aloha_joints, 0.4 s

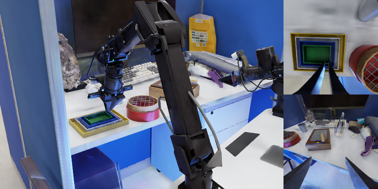R joints 3 2 2 -16 -2 2, 237 -272 107, 94 12 -32, 12 -99 -4, 88. L joints -14 113 85 -41 -4 -3, 435 199 58, 32 -4 -95, -18 -98 -2, 12. Camera -255 759 450, 64 -68 -36, -73 -69 0
[-0.236, 1.975, 1.481, -0.714, -0.076, -0.054, 0.14, 0.047, 0.039, 0.037, -0.288, -0.036, 0.033, 1.00]

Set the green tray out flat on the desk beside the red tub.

[-0.238, 2.011, 1.540, -0.771, -0.064, -0.053, 0.13, 0.047, 0.039, 0.037, -0.288, -0.036, 0.033, 1.00]
